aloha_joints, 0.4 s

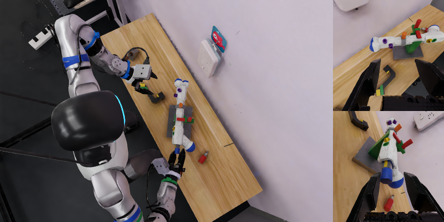R joints -19 -60 67 10 -15 -30 -24, 225 -78 114, 54 79 -28, 64 -17 75, 41. L joints 13 114 -39 -42 -74 -23 10, 203 182 210, 68 -37 -63, -49 -87 -1, 60. Camera 148 -161 1067, 8 26 -96, 95 -30 0
[0.223, 1.981, -0.682, -0.727, -1.285, -0.394, 0.167, 0.76, -0.329, -1.041, 1.165, 0.166, -0.259, -0.524, -0.423, 0.51]

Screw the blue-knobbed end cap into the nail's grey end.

[0.223, 1.981, -0.682, -0.727, -1.285, -0.394, 0.167, 0.75, -0.328, -1.041, 1.157, 0.163, -0.263, -0.528, -0.425, 0.45]
